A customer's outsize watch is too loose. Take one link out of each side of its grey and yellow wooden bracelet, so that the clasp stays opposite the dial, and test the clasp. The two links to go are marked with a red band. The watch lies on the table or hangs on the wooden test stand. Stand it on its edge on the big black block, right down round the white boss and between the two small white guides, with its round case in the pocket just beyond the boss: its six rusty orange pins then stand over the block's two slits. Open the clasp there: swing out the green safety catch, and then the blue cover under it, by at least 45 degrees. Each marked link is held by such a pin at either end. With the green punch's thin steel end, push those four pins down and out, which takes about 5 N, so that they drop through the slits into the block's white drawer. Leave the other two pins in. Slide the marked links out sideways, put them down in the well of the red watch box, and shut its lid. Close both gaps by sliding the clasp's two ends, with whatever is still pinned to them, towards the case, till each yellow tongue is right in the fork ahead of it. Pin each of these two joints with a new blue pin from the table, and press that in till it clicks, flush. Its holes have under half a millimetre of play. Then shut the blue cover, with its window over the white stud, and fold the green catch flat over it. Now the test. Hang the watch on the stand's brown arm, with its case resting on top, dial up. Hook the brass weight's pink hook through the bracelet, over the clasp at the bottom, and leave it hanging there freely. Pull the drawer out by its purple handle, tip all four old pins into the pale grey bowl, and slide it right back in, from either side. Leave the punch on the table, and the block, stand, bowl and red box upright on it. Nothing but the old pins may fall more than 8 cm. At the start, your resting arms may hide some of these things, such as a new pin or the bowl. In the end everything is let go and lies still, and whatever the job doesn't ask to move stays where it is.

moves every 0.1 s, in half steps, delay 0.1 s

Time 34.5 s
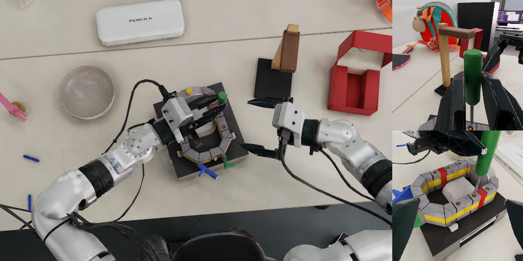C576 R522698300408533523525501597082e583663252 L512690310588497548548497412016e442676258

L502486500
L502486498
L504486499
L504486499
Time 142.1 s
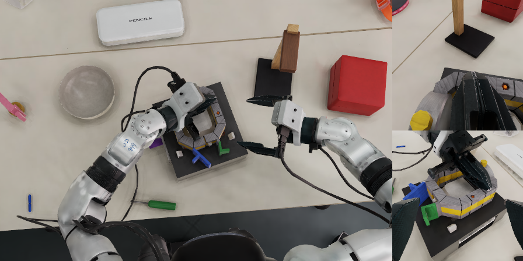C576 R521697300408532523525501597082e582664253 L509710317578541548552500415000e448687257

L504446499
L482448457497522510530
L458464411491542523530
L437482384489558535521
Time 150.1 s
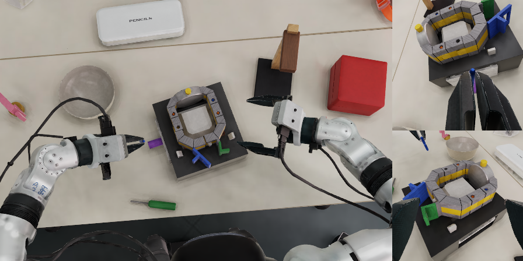C576 R521697300408532523525501597082e582664253 L478700295582547533527520406005e429661239

L599458558476444440496
L561480541485464462496
L525498522496482483496
L502504514505494497496e500520500
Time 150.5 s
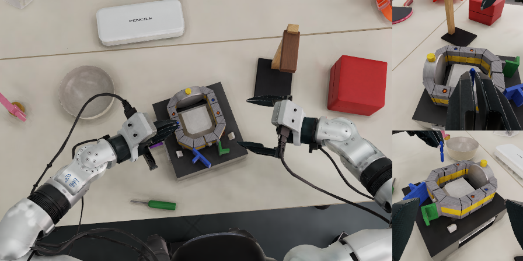C576 R521697300408532523525501597082e582664253 L490700301582532547550498414005e431664243

L501502510508498497496e500520500
L501490510510500499496
L503478510510500499496
L503478508508500499496
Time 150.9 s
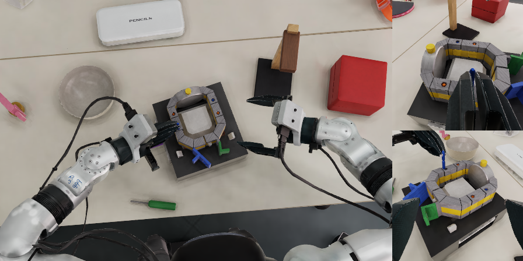C576 R521697300408532523525501597082e582664253 L490703301582532548551497414005e431667243

L503478508508500499496
L503480508508500499496
L503480508508500499496
L501484506506500501496
L501488504
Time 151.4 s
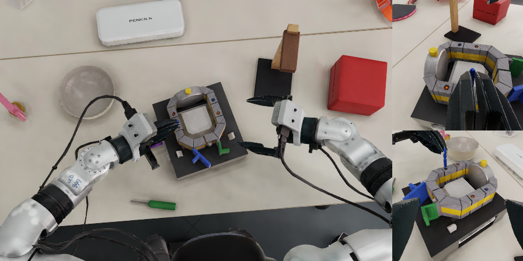C576 R521697300408532523525501597082e582664253 L490701302582530549552499414005e431667244

L502494502
hold
hold
hold
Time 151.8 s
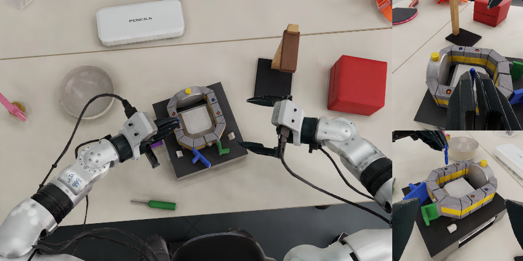C576 R521697300408532523525501597082e582664253 L490700302582530549552500414005e431667244

L498504498
L497508495
L497510495
L498510498
L498510498
L498510498
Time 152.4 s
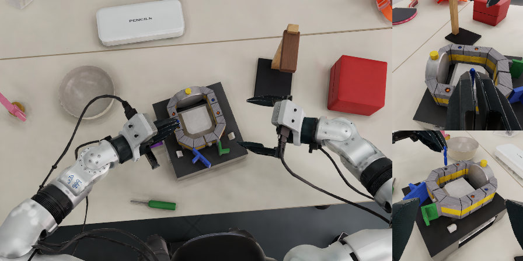C576 R521697300408532523525501597082e582664253 L490701302582530549551501414005e431667243

L498512498
L498512500
L498512500
L498512498
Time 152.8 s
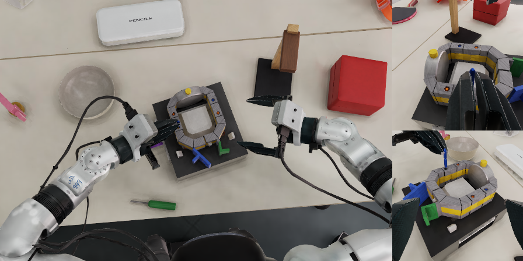C576 R521697300408532523525501597082e582664253 L490702302582530549551501414005e431668244

L498514498
L498516498
L498512498
L498508498
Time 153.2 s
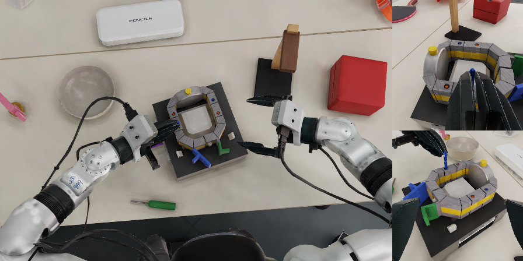C576 R521697300408532523525501597082e582664253 L490703302582530549552501414005e431668244

L498506498
L498506498
L498506498
L500504498
L500504500
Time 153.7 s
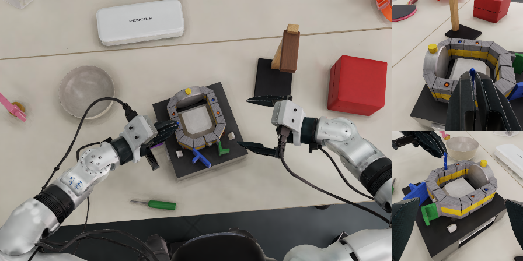C576 R521697300408532523525501597082e582664253 L490704301582530549552500414005e431668244

hold
hold
hold
hold
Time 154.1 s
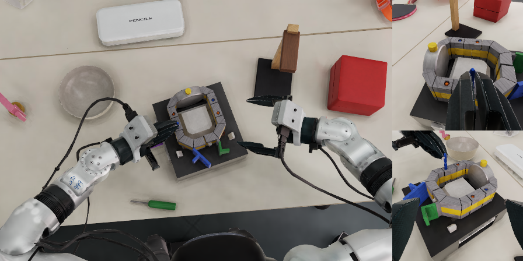C576 R521697300408532523525501597082e582664253 L490704301582530549552500414005e431669244

L498502498
L498504498
L498506498
L498508500
L500510500
L500510500
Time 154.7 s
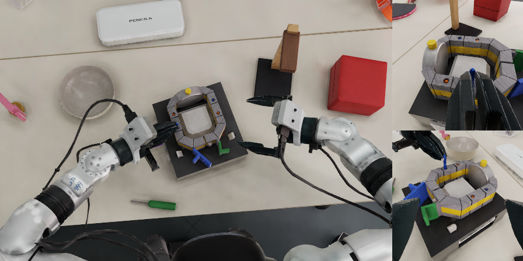C576 R521697300408532523525501597082e582664253 L490705301582530549552500414005e431669244

L500510500
L500512500
L498512500
L498510500
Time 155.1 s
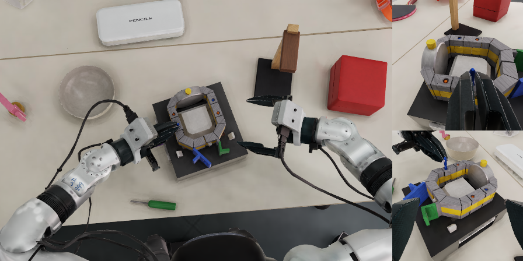C576 R521697300408532523525501597082e582664253 L490706301582528549551501414005e431670244

L498510498
L498510498
L498510498
L496510497
L498510498
L498510498
L498508498
L498508498
L498506498
L498504500
L500504500
L498504500
L498504500
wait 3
L498504500
hold
L498498500
L496492497
L496494497
L496494499
